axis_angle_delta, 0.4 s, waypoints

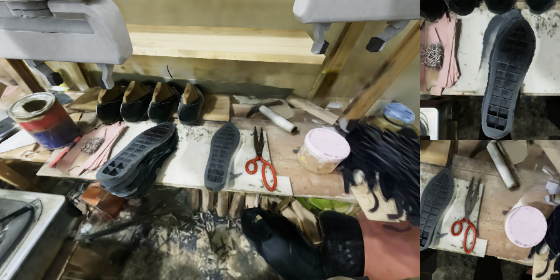R 334 -224 329, 2 -1 -100, 4 -100 1, 78. L 328 213 282, -4 1 -100, -14 -99 -1, 78. Camera 39 7 437, 68 -3 -74, -4 -100 0

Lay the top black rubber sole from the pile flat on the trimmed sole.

left position: -0.9 -1.8 -8.3; rotation: 0.02 0.56 -0.83 12.4
